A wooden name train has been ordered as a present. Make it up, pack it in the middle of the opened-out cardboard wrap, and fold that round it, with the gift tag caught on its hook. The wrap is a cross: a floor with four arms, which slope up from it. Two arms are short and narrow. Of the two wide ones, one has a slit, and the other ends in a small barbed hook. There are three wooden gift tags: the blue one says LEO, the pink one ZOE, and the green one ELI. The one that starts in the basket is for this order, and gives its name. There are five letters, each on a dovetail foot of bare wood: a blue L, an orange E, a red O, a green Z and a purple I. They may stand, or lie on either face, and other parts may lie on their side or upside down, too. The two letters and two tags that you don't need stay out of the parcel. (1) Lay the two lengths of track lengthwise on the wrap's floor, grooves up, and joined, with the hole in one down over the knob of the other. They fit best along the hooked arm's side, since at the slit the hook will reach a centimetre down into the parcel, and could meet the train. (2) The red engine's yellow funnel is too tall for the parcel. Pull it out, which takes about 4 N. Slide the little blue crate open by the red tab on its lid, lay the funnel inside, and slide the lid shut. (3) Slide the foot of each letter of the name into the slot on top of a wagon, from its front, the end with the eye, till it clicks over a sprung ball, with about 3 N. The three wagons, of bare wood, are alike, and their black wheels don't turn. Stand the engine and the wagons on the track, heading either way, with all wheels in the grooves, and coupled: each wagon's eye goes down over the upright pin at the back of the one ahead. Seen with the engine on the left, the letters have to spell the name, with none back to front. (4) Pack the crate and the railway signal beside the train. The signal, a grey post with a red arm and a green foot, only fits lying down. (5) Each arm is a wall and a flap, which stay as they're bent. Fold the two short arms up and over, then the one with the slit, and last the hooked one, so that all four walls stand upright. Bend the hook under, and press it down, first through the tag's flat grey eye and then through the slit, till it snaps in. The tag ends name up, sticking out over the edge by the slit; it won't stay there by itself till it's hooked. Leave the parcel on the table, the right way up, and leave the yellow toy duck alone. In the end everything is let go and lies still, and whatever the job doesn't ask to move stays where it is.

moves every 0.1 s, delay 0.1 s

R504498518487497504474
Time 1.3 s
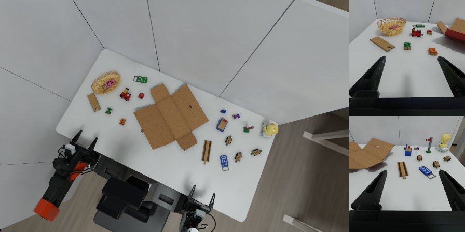C578 R539743210539499592592497461092 L388753280541514590591492459092

R507496535473495508474
R512506556463493512486
R516517572457492514500
R520537586453491516500
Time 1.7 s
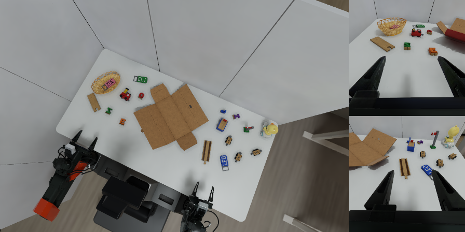C578 R540740218535517592594496466066 L388753280541514590591492459092

R522555598448489517500
R522573600448489518500
R522588601447489518500
R519591591452490517500
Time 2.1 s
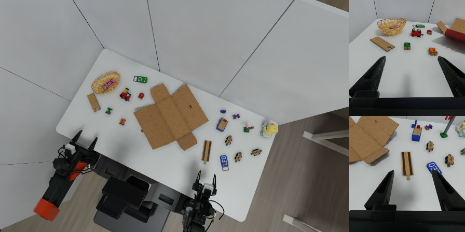C578 R543743231527542587596495472066 L388753280541514590591492459092

R515592581457491515500
R512583565464492513500
R508572549471494511500
R505558534478496508500
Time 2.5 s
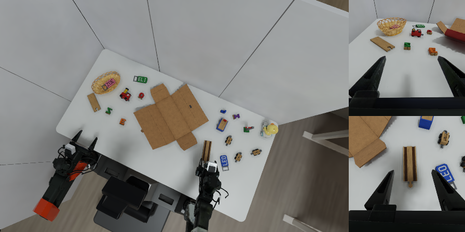C578 R547754247518564575598498479066 L388753280541514590591492459092

R503541519484498505500
R501523507491499503500
R500508501497499501500
R500503500
